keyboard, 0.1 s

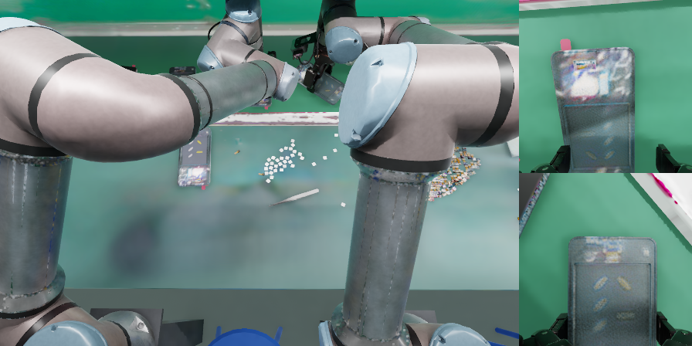R 182 764 663, 0 100 -1, -66 -1 -75, 87. L -26 739 685, 4 96 29, -100 2 7, 87. Camera 780, -1 91 42, 100 1 0

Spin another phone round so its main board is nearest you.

R> a2 q4 x16 L> a4 r2 s2 i1 e1
